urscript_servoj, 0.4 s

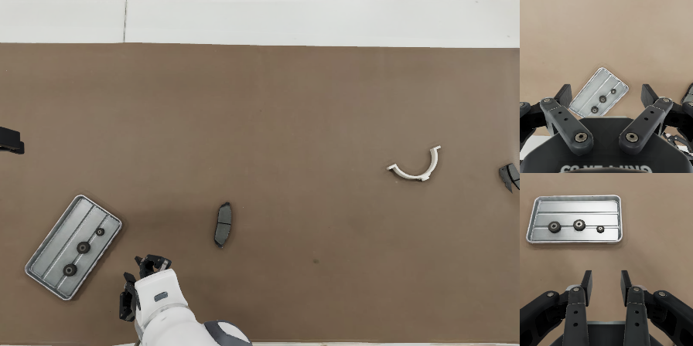R joints 84 22 -22 -115 11 175 0, 343 268 149, 35 55 -76, 84 -54 -1, 37. L joints 3 -1 -2 -98 -1 98 -1, 561 456 321, 1 0 -100, 11 -99 0, 88. Camera 445 10 887, 14 -1 -99, 0 -100 1
servoj([1.4743, 0.3809, -0.3885, -2.0001, 0.1967, 3.0606, -0.0010]) # right
rq_move(148) # right
servoj([0.0513, -0.0107, -0.0298, -1.7039, -0.0102, 1.7149, -0.0254]) # left
rq_move(0) # left

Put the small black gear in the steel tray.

halt
